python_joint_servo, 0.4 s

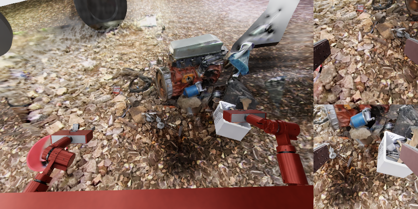R joints 111 -77 -85 -78 17 53 -9, 602 -411 691, 74 0 -67, 0 -100 0, 94. L joints -79 -88 104 -100 18 44 -21, 543 411 633, 73 3 -68, 0 -100 -4, 94. Torso joints 600. Base. Camera 114 -1 1375, 62 0 -78, -2 -100 -2
right.servo_j([1.943, -1.344, -1.482, -1.359, 0.305, 0.929, -0.161])
right.gripper.move(0.094)
left.servo_j([-1.383, -1.533, 1.818, -1.740, 0.313, 0.776, -0.366])
left.gripper.move(0.094)
torso.move(0.600)
base.move(0.000, 0.000, 0.000)

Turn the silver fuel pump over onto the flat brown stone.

base.move(0.016, 0.012, -0.008)
